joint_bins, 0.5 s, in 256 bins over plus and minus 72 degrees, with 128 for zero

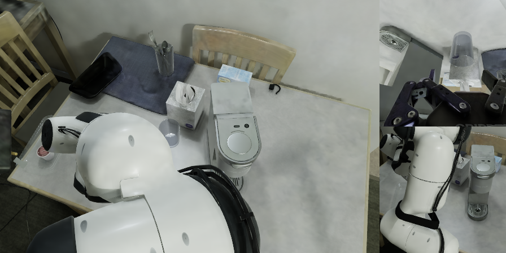R joints -8 22 46 -127 -79 123 119, 533 233 170, 53 -42 -74, 50 86 -13, 89. Camera 157 -8 946, 49 15 -86, 29 -96 0

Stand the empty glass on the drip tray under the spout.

152 147 116 140 112 100 163 254
